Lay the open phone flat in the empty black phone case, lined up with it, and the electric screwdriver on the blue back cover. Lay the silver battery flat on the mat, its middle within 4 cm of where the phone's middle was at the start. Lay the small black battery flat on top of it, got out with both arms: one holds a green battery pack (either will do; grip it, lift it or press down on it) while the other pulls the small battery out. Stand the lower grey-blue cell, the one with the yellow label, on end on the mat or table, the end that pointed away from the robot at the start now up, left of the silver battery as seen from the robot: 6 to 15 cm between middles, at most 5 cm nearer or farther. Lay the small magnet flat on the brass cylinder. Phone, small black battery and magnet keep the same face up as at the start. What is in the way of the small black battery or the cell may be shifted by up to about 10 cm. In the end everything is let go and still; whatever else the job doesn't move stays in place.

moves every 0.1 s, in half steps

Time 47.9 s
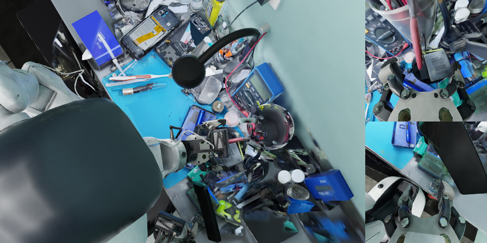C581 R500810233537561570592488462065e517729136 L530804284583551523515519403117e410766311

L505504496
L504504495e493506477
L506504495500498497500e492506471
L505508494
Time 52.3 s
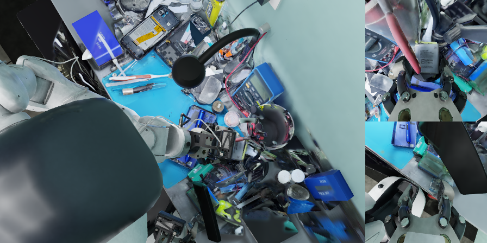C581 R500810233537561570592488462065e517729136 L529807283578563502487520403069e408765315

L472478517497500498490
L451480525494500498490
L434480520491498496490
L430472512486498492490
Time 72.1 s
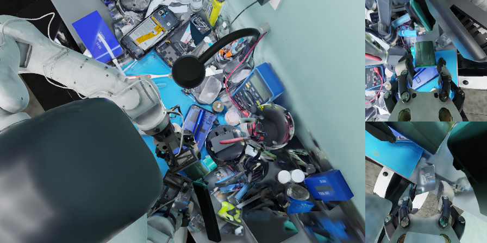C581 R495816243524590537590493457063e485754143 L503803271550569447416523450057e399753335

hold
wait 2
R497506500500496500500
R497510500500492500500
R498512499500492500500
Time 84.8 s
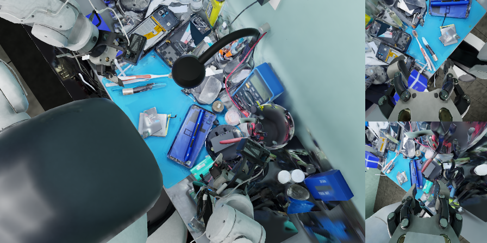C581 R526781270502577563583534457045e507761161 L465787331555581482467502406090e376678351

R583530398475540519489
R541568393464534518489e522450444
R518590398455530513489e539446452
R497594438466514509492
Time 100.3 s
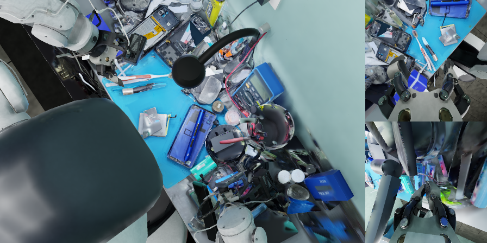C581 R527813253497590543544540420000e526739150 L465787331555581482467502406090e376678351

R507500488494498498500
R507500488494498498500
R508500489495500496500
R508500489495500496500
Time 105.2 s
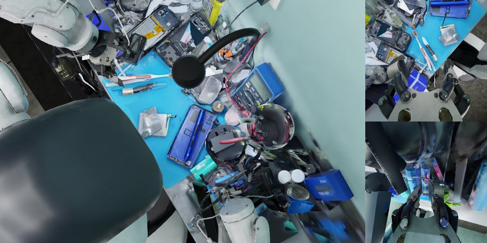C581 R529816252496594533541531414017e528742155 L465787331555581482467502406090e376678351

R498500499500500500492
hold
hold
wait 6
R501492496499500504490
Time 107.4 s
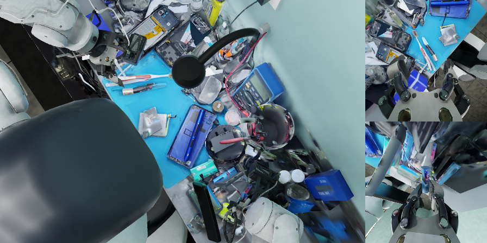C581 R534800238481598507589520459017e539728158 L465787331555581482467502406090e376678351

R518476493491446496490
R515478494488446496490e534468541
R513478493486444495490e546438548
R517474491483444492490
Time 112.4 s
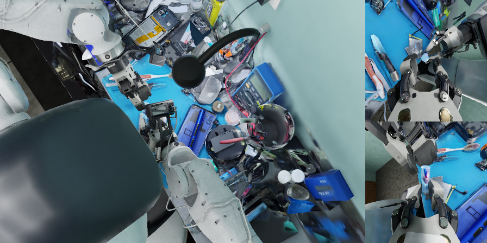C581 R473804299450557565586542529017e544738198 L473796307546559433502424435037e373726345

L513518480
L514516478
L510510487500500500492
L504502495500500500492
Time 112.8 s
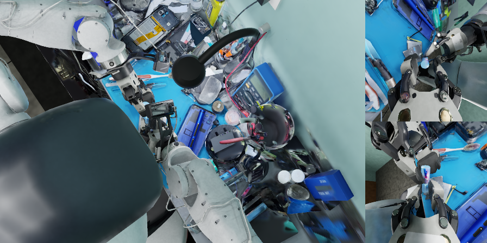C581 R473804299450557565586542529017e544738198 L475799304546558433502424435035e375730344

L502500501500500500484
L500500500500500500484
L500500500500500500484
L500498497500500500487
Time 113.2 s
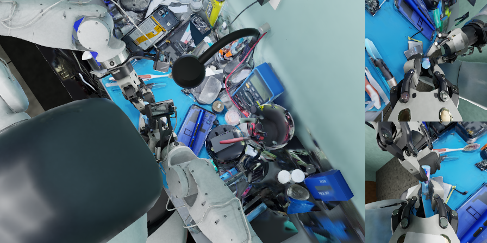C581 R473804299450557565586542529017e544738198 L475799305546559434502424435020e375730344

L500498497500500500492
L500498497498500499492
L500498497498500499492
hold
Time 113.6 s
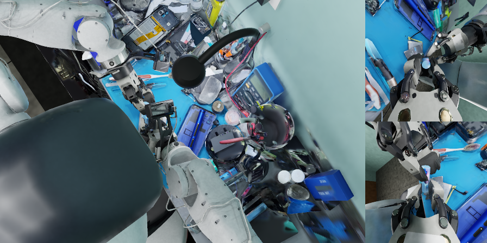C581 R473804299450557565586542529017e544738198 L475799305546559434502424435020e375730344

hold
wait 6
R500502500500500500519
R500502500500500500519
R501502498500502500515
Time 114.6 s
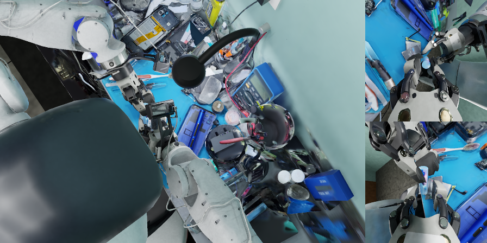C581 R473804299450557565586542529032e544738198 L475798304546557433501424436020e375730344

L500506507
L498506506
L499504504
hold
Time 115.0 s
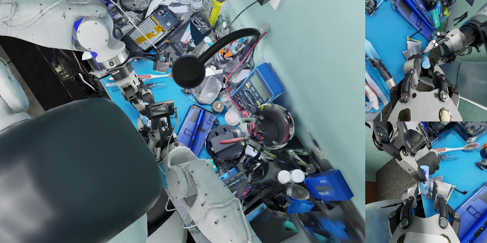C581 R473804299450557565586542528035e544737197 L475799304546558433502424435020e374730344

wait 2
R512484484
R524470468
R537460458499502494500 L493498510510498500490
R540454455497504490500 L484496521518498499490
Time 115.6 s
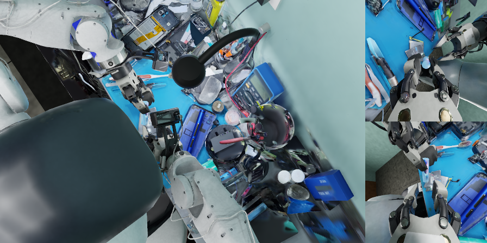C581 R476800293451558565587542528035e546734191 L475799305547560435503426433020e374729344

R543446450493508482500 L480500523531500496490
R547440448489510474500 L480508523541498496490
R541440453491510476500 L482504514546500495490
R535444461493508477500e505468461 L484502511550502498490
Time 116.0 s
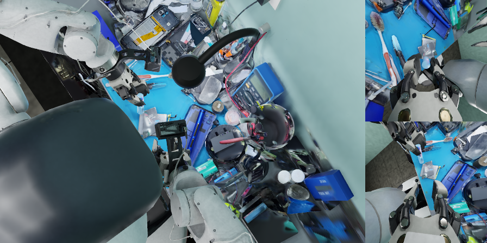C581 R486789282467570563594528518035e549724180 L471801312550577460502452412020e370718347

R519468479497504488500e500486477 L490496507550502498490
R505484496 L493492502550502498490
L493496500547502498490
L494500495543502500490
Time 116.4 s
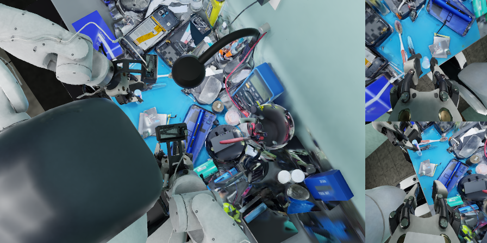C581 R487786280470572563595525517035e549722178 L470801316550586491502488401020e370716347

L496514495530502500490
L502522491520502497490
L500518497510500500490
L498506493
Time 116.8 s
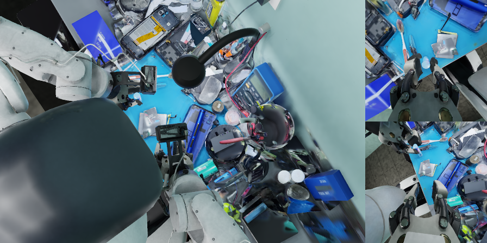C581 R487786280470572563595525517035e549722178 L469804315550586502501501400020e370722345

hold
hold
hold
L501504498
L501510498
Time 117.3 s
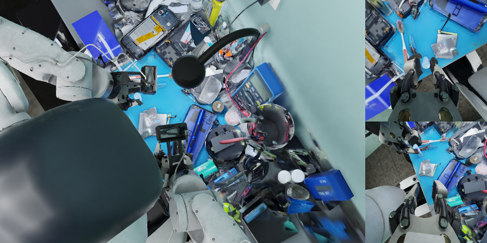C581 R488786280470572563595525517035e549722178 L469804315551586502501501400020e370722345

L500510500
L500508500
L500508500
L500508500
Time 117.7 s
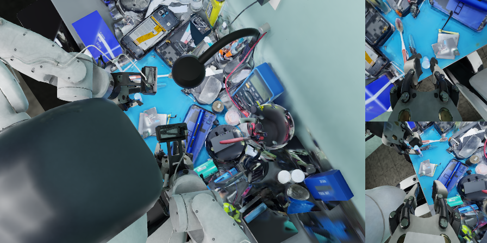C581 R488786280470572563595525517035e549722178 L469806315550586502501501400020e370724344

L500508500
L501508498
L498508499
L500500500
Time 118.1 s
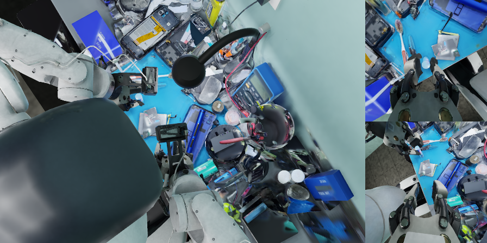C581 R488786280470572563595525517035e549722178 L470807315551586502501501400020e370724344

L500500500500500500490
hold
hold
hold
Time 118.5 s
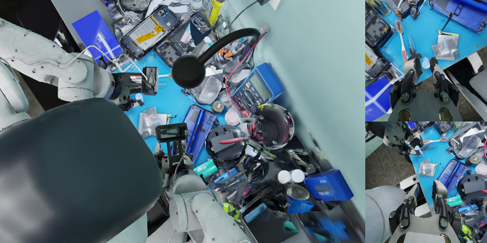C581 R488786280470572563595525517035e549722178 L470806315551586502501501400020e370724344

L498502499500500500525
L500502500500500500525
L500500500500500500519
hold
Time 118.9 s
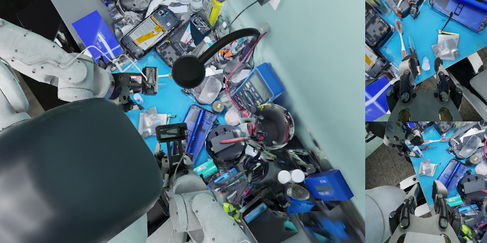C581 R488786280470572563595525517035e549722178 L470807315551586502501502400044e370724344

hold
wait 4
L493476502501502506500
L488450503500504510500
L494432528501514508500
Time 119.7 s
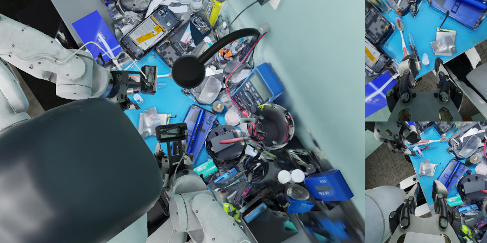C581 R488786280470572563595525517035e549722178 L468801315546589499498500400044e370719346

L496430552503524510500
L497436570507528508500
L500442573506530505500
L501468551505516504500
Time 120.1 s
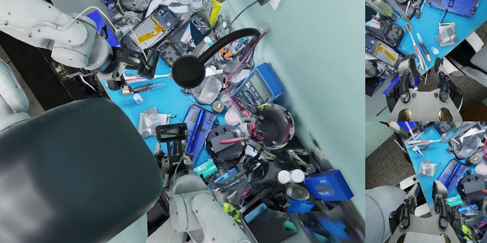C581 R488786280470572563595525517035e549722178 L466790324540591491479499402044e372702351

L504488528
hold
hold
hold
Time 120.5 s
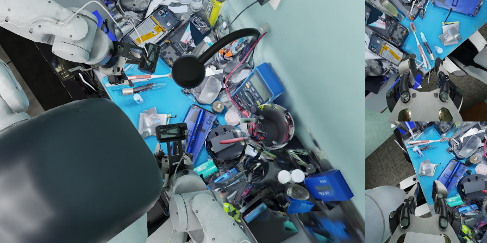C581 R488786280470571563595525517035e549722178 L466789327540591492478501402044e372700352

hold
hold
hold
hold
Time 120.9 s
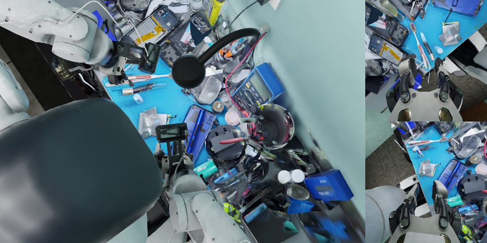C581 R488786280470571563595525517035e549722178 L467789327540591492478501402044e372700352

hold
hold
hold
hold
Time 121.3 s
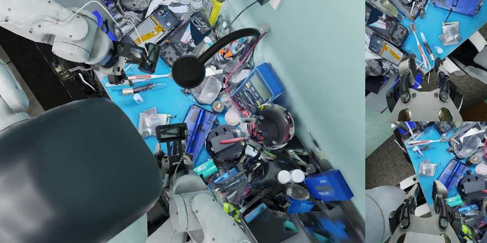C581 R488786280470571563595525517035e549722178 L467789327540591492478501402044e372700352

hold
hold
hold
hold
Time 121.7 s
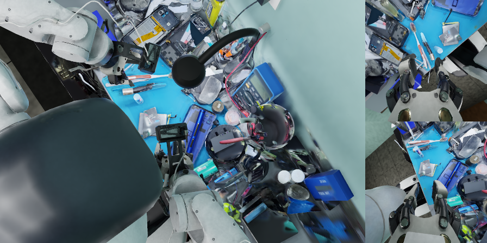C581 R488786280470571563595525517035e549722178 L467789327540591492478501402044e372700352

done
